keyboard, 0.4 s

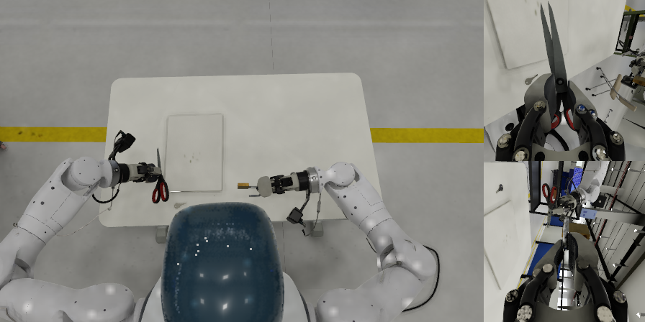R 73 1087 337, -99 3 -16, -1 -99 -17, 7. L -245 1137 404, 70 66 28, 69 -73 1, 15. Camera 1306, 2 93 36, 100 -2 0

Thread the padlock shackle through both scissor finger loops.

R> x7 L> d51 r32 s17 i1 l14 x15
